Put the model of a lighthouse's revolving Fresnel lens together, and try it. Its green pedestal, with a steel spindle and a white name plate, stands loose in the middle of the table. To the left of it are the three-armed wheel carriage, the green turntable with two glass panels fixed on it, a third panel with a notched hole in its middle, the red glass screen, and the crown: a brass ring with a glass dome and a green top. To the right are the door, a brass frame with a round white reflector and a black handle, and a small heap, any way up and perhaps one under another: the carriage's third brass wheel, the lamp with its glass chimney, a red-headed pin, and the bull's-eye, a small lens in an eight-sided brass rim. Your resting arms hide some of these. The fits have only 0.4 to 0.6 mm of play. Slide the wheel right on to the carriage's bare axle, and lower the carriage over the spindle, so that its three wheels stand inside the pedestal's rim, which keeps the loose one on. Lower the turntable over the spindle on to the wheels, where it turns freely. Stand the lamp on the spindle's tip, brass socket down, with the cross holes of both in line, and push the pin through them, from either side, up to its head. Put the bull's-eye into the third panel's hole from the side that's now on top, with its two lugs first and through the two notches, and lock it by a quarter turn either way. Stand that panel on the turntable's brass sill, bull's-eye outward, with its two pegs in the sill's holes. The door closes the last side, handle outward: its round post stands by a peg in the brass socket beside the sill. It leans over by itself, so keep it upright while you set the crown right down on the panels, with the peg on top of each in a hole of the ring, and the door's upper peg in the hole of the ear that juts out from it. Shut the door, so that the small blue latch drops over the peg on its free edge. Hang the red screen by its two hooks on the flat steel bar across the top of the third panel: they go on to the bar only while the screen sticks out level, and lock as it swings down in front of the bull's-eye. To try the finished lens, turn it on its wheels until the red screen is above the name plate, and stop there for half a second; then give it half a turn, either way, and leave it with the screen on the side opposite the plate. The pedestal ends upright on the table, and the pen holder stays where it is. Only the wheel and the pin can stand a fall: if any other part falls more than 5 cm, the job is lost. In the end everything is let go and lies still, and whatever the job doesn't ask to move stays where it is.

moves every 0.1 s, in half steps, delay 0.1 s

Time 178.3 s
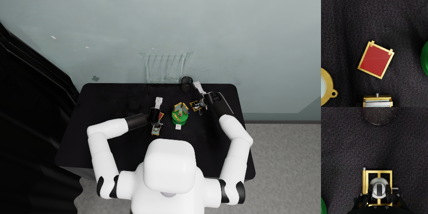C559 R560807434484590540593500537019e591722334 L488810389503598518598500482061e418722341

R500502500500498500487 L500500500500500500460
R500502500500498500491 L498500500500500500460
R502500500500500500491 L498500500500500500460
R502500498500500500491 L498500500500500500460
R502502498
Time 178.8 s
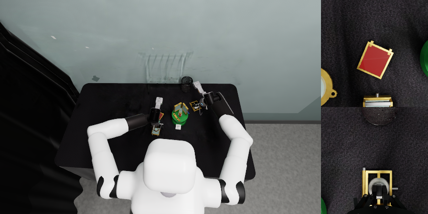C559 R560807434484590540593500538010e591722334 L488810389503598518598500482054e418722341

R502502500
R502500500
hold
hold
R503484494500498498491 L502480502504502500490
R507468487500496498491 L506460501506504497490
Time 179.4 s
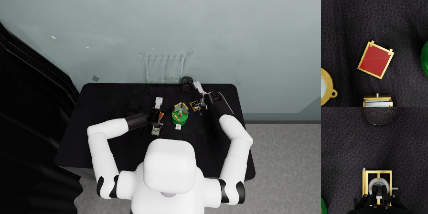C559 R560807434484590540593500538010e592722334 L488809389503598518598500482054e417722341

R515466472500486502491 L515454508515508488490
R524474457502478504491 L521458512522510484490
R536490444502474500491 L521470508524510483490
R536496440502472500491 L525476505524512481490
R526496457502478500491 L516484500515508486490
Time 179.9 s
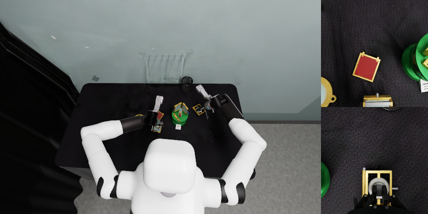C559 R566804423477590536585500553010e604718327 L492800392516593534596494473054e411720338

R527496455502480500491 L514486501515508488490
R524496445502474502491 L521480508522512484490
R527496455500480500491 L516486500517508488490
R528498457500480500491 L514486501517508488490
R525498449502474502491 L525478505524512481490
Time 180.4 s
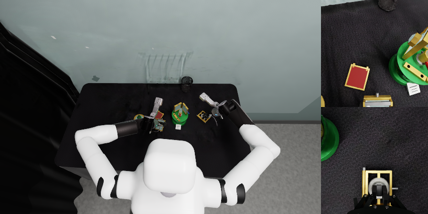C559 R573804410470590531572500569010e614713319 L497795393530583547592488463054e404721333

R524500463502484500491 L512488501515508488490e482514478
R516508478500490500491 L512490499515508488490e484514480
R506514481502488502491 L525476507524512481490
R509510487500494500491 L525476505528514479490
R506504495 L523480504526514479490
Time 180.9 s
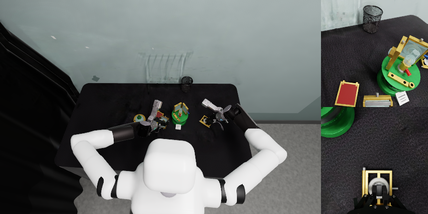C559 R577807401466590527562499579010e618711314 L503789396549563560584484449054e400723328

R498498502 L523480504526514481490
R496496502 L521478508528512481490
R496496502 L523480508526512479490
R498498502 L521480508526514481490
R496498502 L523478508528514481490
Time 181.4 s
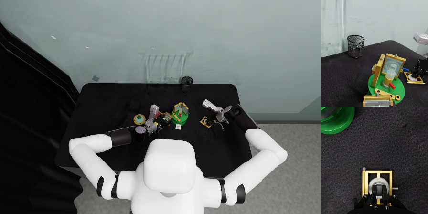C559 R577807401466590527562500578010e618711314 L509782398567536565573485434054e398726325

R496498502 L525478507528514479490
L527480507526514479490
L525480509526512481490
L525478509528512481490
L525480507524512481490
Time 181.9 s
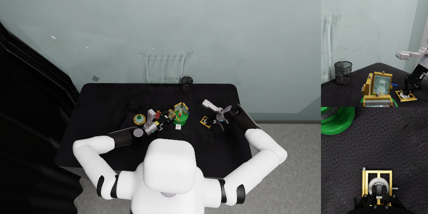C559 R577807401466590527562500579010e618711314 L515776399578509562563491423054e402731325

L517486506517508488490
L515486507515506490490e520526498
L515484507515508488490e522526500
L513488507513506489490
L511490507511504491490
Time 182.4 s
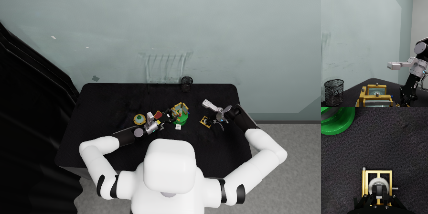C559 R577807401466590527562500579010e618711314 L519772400583491555555497417054e408737326

L511498505509504491490
L511504505509504493490
L508508503508504495490
L506502503
L502498504
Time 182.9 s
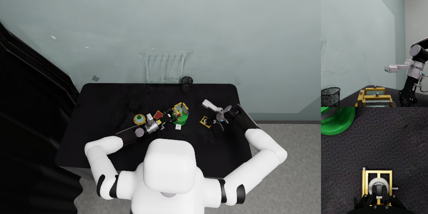C559 R577807401466590527562500579010e618711314 L521773401584483551552501414054e413741327

L502494502
L502494500
L502494500
L502494502
L502496500
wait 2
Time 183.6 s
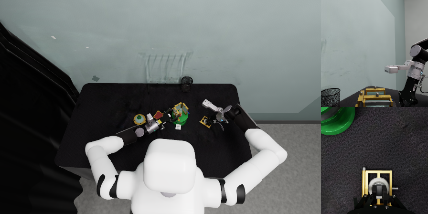C559 R577807401466590527562500579010e618711314 L521773401584482551552501414054e413741327

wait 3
L500502500
hold
L500504500498498500490
L500506500
L500506498
L500506500
L500506500
L500506500
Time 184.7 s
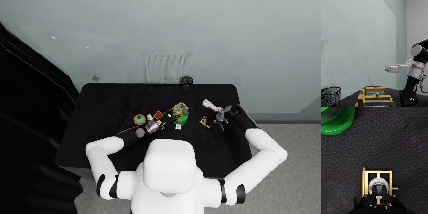C559 R577807401466590527562500579010e618711314 L521774401584482552553500415054e414742327

L500506500
L500506500
L500506500
L500506500
L500508498
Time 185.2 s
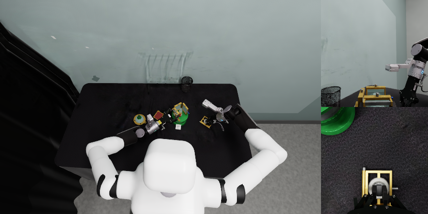C559 R577807401466590527562500579010e618711314 L521774401584482552553500415054e414742327

L500508498
L500510500
L500508500
L500504500
L500502498
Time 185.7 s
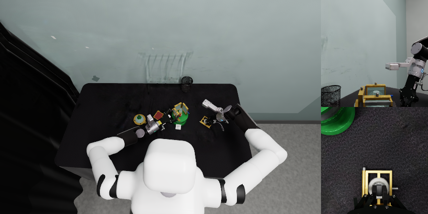C559 R577807401466590527562500579010e618711314 L521776401584482552553500415054e415743327

hold
R500500500500500500515 L500502500500500500514
R500500500500500500515 L500502500500500500514
R502500500500500500512 L500502500500500500512
L500504500
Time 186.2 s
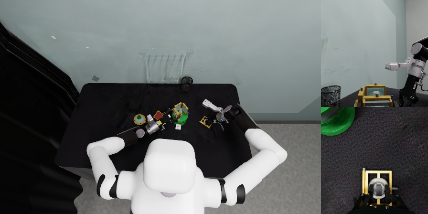C559 R577807401466590527562500579022e618711314 L521775401584482552553500415065e415743326

hold
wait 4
R507482493 L480504486500496498500
R515464488 L461508474498492498500
R515458492495500492500 L452514467496484498500
R510462495493500487500 L454510467496478498500
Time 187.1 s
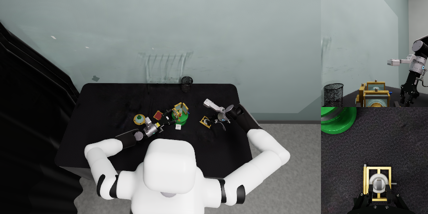C559 R579803400467591526562500578023e619709313 L516777398581481556557499418067e412743324

R496466500488498483500 L460510464494474497500
R492472503484498478500 L462510466491468495500
R491474509483498476500 L464508466491464493500e484528447
R491476509483498476500 L466506465491464493500e492532446
R493492509486500481500 L462508466491462493500
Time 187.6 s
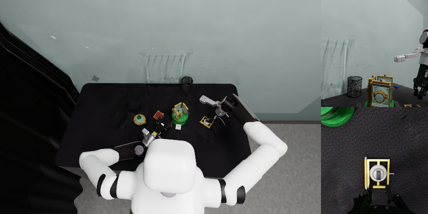C559 R580797399485598512562500578023e615704319 L506779390561482577577493437067e406747314

R491506509491500487500 L464508466491462495500
R498508502495500492500 L468508467489464495500
L469506469489464493500
L463506478487466495500
L462508484484470500500
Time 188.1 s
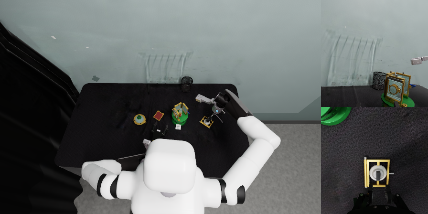C559 R579797400493600506562500578023e610702326 L496781383531487594594486467067e407754303

L455508497478474502500e494512458
L452508505474478503500e487506457
L441508514470478505500
Re495490507 L438508523469480507500
Re495488507 L440504524471482507500
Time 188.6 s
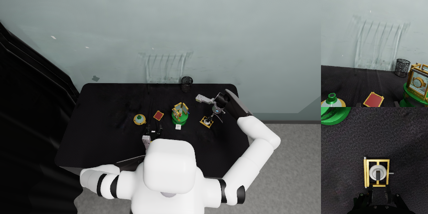C559 R579797400493600506562500578023e610702326 L484785383510512599599486492067e405755296

L440500526471482507500e488496481
L440500526471482507500e494502479
L440504524468482505500
L463498516482488504500
L470490519490490503500e507508491
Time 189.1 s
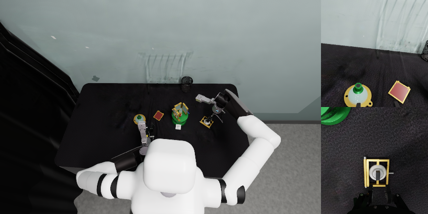C559 R579797400493600506562499578023e610701326 L470788388494540592599492510067e403754295

L468504517484490504500e511512489
L468504517484490504500
L479498512492494503500
L485496514494496501500
Re495488507 L483502514492496501500e517516486
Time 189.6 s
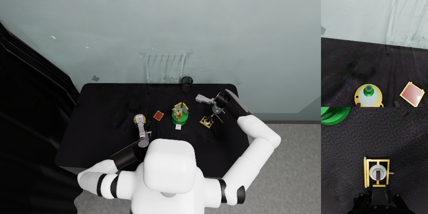C559 R579797400493600506562499578023e610701326 L464790391487550586598497517067e404755294

Re495488507 L484500516496494502500e522520482
R504498502 L485506508494494501500
L487506507494496501500
L485500512496496502500e517514490
L487500511496496502500e523518488
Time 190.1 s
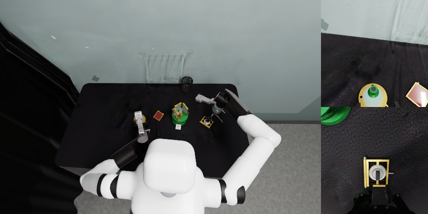C559 R579797400493600507562499579023e609699327 L461791394483554583598499520067e407758293

L492504505
L496500502
hold
hold
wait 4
R498520502 L498500500500500500467
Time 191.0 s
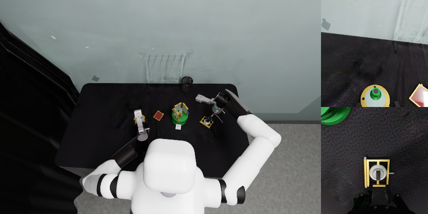C559 R579797400493600506562499578023e609699327 L460791395482555581598500522067e410760291

R496542502496500502500 L500500500500500500467
R496548496 L494514521500500500478
R498540496 L492524537500500500495e524514500
R498528498 L490520535e528518495
R498520498 L493520525
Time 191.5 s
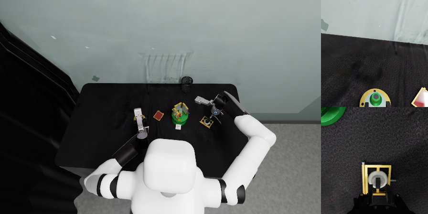C559 R578804400492600505562501578023e606703329 L459793399482555582598500521034e412761292

R498516498 L492518523
R498514498 L492514523
R498510498 L494510521e518508502
R498508498 L495506515e520510496
R498504498 L497510508
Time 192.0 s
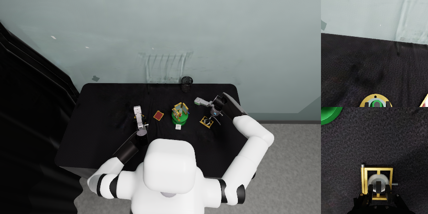C559 R578808400492600505562501578023e605705329 L458797405482555582598500522034e415762292

L497510510
L495508513
L495506515
L497504510
L499500506e512506499
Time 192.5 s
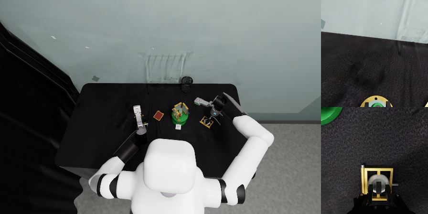C559 R578808400492600505562501578023e605705329 L457799407482555581598500522034e416763292

L500498504e512506497
hold
hold
R500500500500500500477 L500502500500498500466
R500500500500500500477 L500502500500498500466
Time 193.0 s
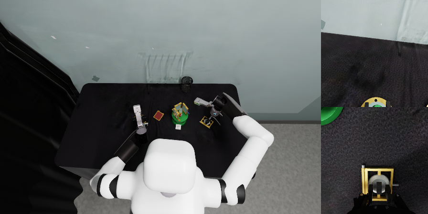C559 R578808400492600505562501578018e605705329 L457799408481555581598500522028e418764292

R500500500500500500488 L500500500500500500478
R500500500500500500491 L500502500500500500481
R500500500500500500491 L500502500500500500481
R500500500500500500491 L500502500500500500481
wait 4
R496476500504502502491 L506476499498504500490
R494452499506502503491 L512450499498506500490
R484434502517506508491 L531420505504514500490
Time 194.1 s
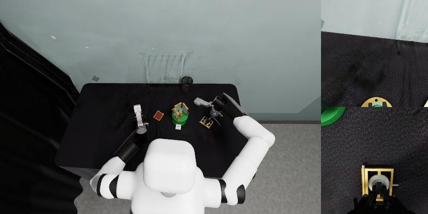C559 R577806399491599506562501578010e607705328 L458798407483557580598501521020e418764292

R476432502525510511491 L545404509506522499490
R474446497524510514491 L553414507504526500490
R475460493522508514491 L549422507506524499490e504498516
R477468492520508514491 L547432507506522499490e506498515
R475468493520508514491 L551436507504524498490
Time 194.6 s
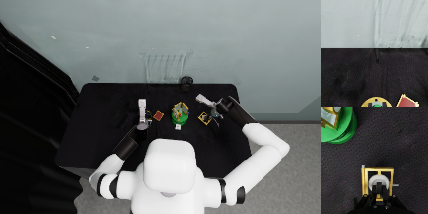C559 R571792400483595526569493572010e618703316 L470781407499557582600501501020e416762296

R475470495521510512491 L555436506504526500490
R477474492519508512491 L545438505504522500490
R477476492521508512491 L549442505504524500490
R477474494524510514491 L553442507504528500490
R477480490519508512491 L547448505506524499490
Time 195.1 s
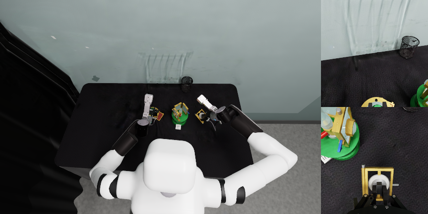C559 R565785399476585546576487564010e624706305 L484770407519557580597500477020e416760303

R479480490519508512491 L549450505506522499490
R473478493524510514491 L557452502504528502490
R479484492517508510491 L547458505504522500490e484466544
R475486489519508512491 L517474506504508500490e481472530
R471476495528512515491 L499486506
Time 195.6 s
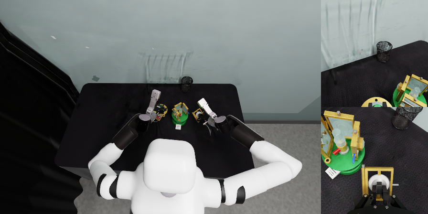C559 R559779398472572563582484555010e627707298 L496761407535556575591499458020e414755311

R467482487528512517491 L496490504
R464486486528512517491 L498490504
R464494484528512517491 L498490502
R462496484528512517491 L498492502e485484512
R460500484528512519491 L498494502e483482512
